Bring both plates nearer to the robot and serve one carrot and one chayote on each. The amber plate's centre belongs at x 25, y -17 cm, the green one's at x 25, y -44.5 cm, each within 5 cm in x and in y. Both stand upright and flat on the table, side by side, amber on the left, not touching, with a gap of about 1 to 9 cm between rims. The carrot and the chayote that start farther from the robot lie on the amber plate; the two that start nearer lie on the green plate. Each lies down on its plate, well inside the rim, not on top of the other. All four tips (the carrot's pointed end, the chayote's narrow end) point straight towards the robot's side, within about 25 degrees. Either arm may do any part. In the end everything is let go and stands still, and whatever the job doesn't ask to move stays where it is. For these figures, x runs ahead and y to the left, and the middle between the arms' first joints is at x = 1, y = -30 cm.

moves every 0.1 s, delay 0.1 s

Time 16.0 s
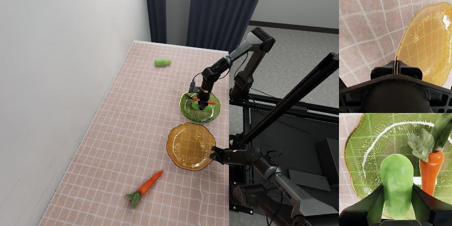C559 R548692377498600491521510597039 L553693304451584524426446539005

L501500496
L500500496
L500501496
L500501497
hold
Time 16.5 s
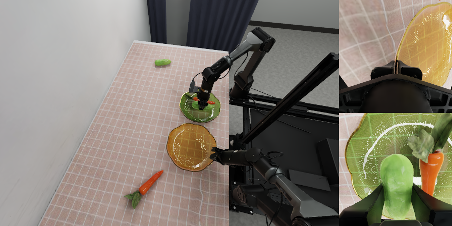C559 R548692377498600491521510597039 L553693304451584524425446539005

hold
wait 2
R500507500 L499501498499502500496
R500515500 L499502496498504500496
R500525500500499501490 L498507492497508500496
R503533502 L498511490496511501496
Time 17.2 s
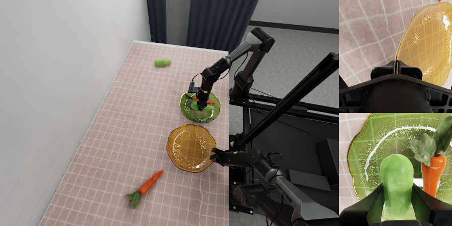C559 R546693377496599490521511597039 L553694302451584523426446541005

R504528502 L499518494497510501496
R504520502 L500522498499507500496
R505512501500499498514 L500518502501504500496
R506509501500499498514 L500513504
R506507501500499498511 L500507504501501500524
